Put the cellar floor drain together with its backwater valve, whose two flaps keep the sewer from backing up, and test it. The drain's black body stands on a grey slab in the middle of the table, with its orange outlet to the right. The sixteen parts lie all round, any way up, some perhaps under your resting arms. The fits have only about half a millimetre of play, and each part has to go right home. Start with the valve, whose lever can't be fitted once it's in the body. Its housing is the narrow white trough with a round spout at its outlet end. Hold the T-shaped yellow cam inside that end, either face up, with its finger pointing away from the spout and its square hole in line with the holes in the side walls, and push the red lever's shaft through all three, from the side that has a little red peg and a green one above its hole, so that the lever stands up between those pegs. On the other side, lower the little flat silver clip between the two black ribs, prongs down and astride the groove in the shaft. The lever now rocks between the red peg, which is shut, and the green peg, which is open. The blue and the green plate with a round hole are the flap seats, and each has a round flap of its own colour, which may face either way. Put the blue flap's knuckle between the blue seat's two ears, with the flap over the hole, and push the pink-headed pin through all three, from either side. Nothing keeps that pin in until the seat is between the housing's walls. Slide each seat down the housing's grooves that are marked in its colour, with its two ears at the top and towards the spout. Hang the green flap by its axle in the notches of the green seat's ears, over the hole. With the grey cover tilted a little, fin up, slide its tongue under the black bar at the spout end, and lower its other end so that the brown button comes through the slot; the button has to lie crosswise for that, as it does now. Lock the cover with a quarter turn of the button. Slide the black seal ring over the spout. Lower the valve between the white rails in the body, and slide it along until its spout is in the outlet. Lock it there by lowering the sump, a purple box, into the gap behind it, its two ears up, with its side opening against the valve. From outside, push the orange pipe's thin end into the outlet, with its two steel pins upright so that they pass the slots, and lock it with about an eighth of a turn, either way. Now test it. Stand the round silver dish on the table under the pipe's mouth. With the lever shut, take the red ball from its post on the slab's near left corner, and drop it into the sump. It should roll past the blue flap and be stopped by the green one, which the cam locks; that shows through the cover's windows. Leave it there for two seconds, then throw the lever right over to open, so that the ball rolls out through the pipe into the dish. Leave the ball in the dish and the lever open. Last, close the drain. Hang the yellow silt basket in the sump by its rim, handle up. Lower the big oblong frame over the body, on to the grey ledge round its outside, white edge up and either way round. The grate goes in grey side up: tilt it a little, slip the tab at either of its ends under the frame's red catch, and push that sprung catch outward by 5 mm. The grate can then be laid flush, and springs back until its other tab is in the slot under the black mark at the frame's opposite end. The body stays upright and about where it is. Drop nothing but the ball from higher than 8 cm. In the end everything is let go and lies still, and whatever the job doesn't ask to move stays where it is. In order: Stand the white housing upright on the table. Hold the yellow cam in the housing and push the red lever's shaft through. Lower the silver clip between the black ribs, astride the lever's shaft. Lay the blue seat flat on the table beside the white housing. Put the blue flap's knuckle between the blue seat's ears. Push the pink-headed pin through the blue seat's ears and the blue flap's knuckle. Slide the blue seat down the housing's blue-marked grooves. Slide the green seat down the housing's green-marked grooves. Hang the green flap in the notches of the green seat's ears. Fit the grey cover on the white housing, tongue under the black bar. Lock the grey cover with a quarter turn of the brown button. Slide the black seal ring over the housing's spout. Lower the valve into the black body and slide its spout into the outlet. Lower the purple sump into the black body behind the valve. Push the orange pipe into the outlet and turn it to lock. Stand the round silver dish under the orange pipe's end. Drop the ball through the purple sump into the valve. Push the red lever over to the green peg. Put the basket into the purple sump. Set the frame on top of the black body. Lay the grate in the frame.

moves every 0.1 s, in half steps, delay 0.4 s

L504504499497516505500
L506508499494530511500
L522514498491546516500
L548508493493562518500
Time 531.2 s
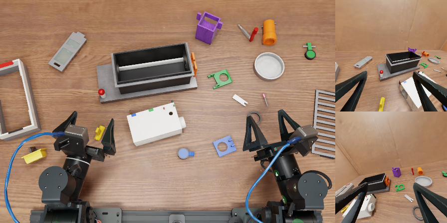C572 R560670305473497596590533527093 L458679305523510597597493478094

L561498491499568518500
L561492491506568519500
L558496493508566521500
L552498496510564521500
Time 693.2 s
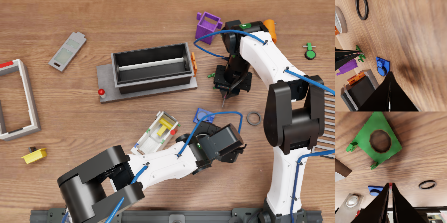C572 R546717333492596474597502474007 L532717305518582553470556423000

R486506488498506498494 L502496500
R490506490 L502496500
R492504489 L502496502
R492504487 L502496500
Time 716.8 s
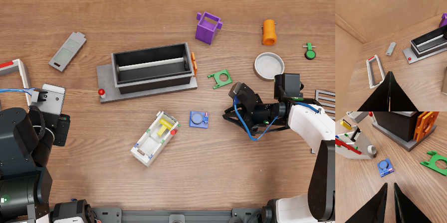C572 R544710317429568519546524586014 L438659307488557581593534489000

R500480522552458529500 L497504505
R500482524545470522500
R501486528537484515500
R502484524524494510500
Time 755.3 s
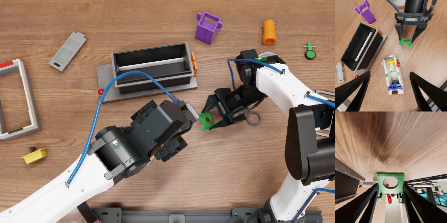C572 R530709310437572472542502409049 L504679300527584547561523424080

R486460499507500525490 L535506490493522497500
R489464496504500524490 L533508490493522497500
R491468494502500522490 L531508490493520497500
R491472494502500522490 L529508491493520497500
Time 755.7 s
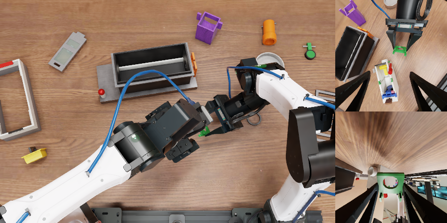C572 R527708306429563470543504410049 L511682299530586542556519419080

R491476494500500520490 L527506491493518497500
R493478493499500518490 L525504491493518497500
R493480497499500516490 L521500494495514497500
R493480497501500516490 L516496497497510496500
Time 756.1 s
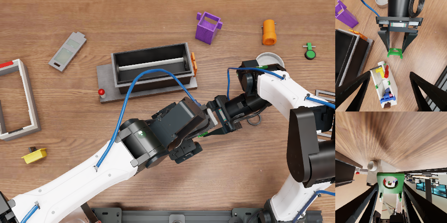C572 R526705305423557470543509410049 L514685298533587536549517415080

R496482501502500512490 L512494498499506496500
R496484503502500510490 L510494498499504496500
R498484502501502506490 L510494500
R499484504 L510494500
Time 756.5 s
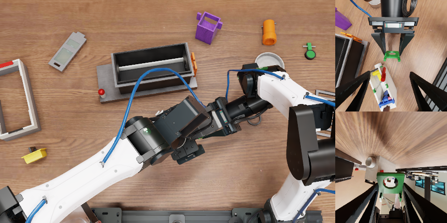C572 R525704303420550468542511410049 L517687297535589531543514411080

R499486504 L508496501
R499488504 L504498499
R499490504
R499490504
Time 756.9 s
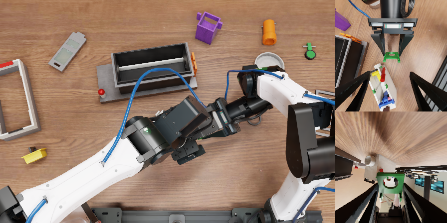C572 R524704303418548468542512410049 L517686297536588530542513410080

R499492504
R499492504
R499492504
R501494504
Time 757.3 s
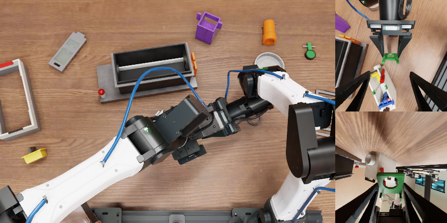C572 R524703303417546468542512410049 L518686297537588529541513410080

R501496504
hold
hold
hold
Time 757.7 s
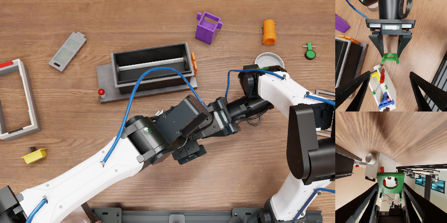C572 R524702303417546469542513410049 L518686297537588529541513410080

hold
hold
hold
hold
L505514507502500498500
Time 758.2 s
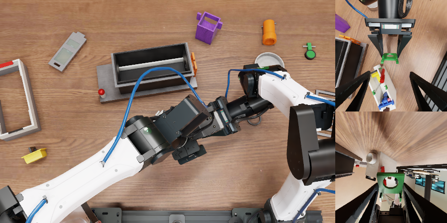C572 R524702303417547469541514410049 L518686297537588529541513410080

L510526512
L503534506
L495546497495502505500
L493548495495502505500
L491548494493502507500
L490548490493502507500
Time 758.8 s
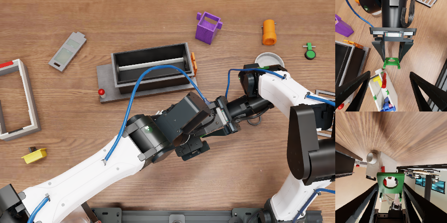C572 R524702304417547469541514410049 L520685299541586532542514410080

L492546489493502507500
L490544488493502507500
L490544490493502507500
L492544489493502507500
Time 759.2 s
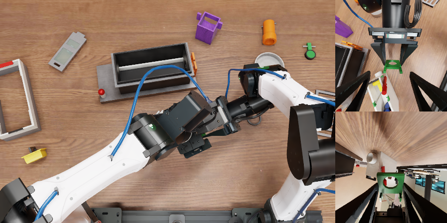C572 R524702304417547469541514410049 L522688301541585533542514410080

L492544489493502507500
L487540486493500507500
L485534484493500507500
L485530484493500507500
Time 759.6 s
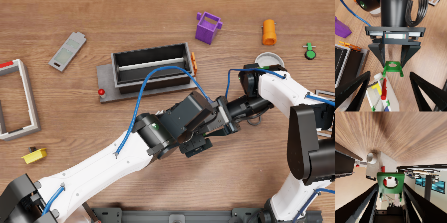C572 R524702304417547469541514410049 L523690302541585533542514410080

L485530484493500505500
L485530484493500505500
L485530484493500505500
L490522488495500505500
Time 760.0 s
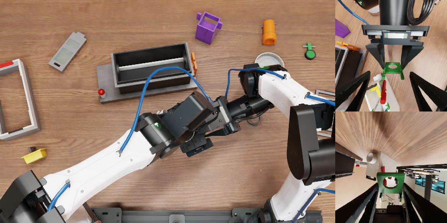C572 R524702304417547469541514410049 L524692303541585532542514410080

L495512493
L497506494
L497506496
L499504496
L500502498
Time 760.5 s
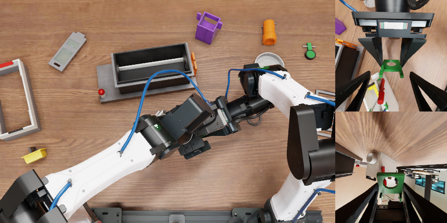C572 R524702304417547469542514410049 L522695301539587531542513410080

L500500498500500500460
L500500498500500500460
L500500498500500500460
L500500500500500500460
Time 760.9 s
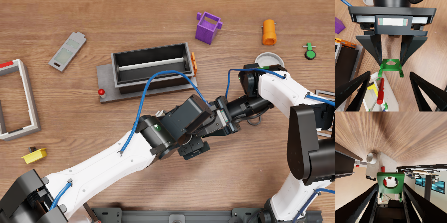C572 R524702304417547469542514410049 L522695301539587530541513410080

L500500500500500500460
L500500500500500500460
hold
hold
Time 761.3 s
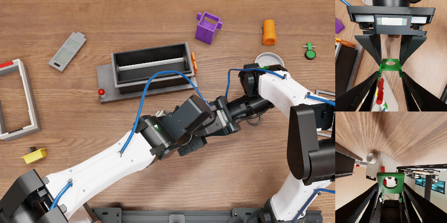C572 R524702304417547469541514410049 L522696301539587530541512410048

hold
hold
R500502498500500500514
R500502498500500500507
R500502498500500500505
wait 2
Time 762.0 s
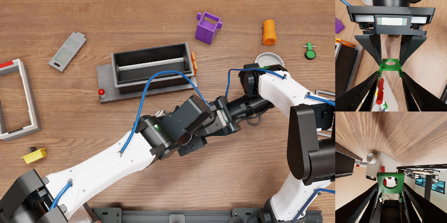C572 R524702304417547469541514410049 L522696301539587530541512410048

hold
hold
hold
hold
